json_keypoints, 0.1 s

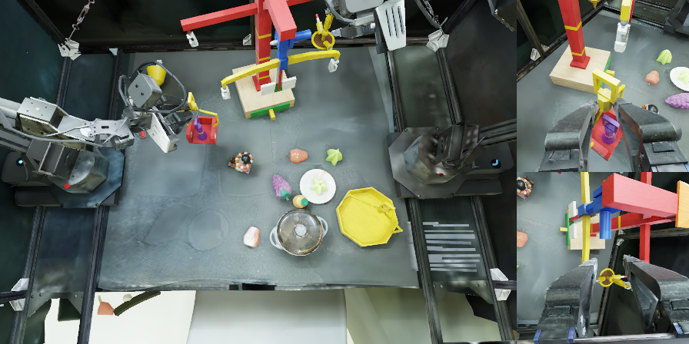R 136 -140 412, 29 56 -78, 83 26 50, 27. L 79 140 222, 50 -74 -44, -82 -57 2, 15. Camera -257 -3 828, 29 0 -96, -2 -100 0
{"right": {"points": [101.1, -207.5, 505.5, 116.5, -146.3, 400.7, 155.8, -134.2, 424.2]}, "left": {"points": [18.8, 229.3, 274.8, 64.7, 130.3, 221.8, 93.4, 150.1, 221.2]}}

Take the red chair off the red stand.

{"right": {"points": [101.1, -207.6, 505.5, 116.2, -146.6, 400.5, 155.8, -134.3, 424.3]}, "left": {"points": [-0.7, 225.6, 266.1, 41.5, 126.0, 213.3, 59.0, 135.6, 212.9]}}
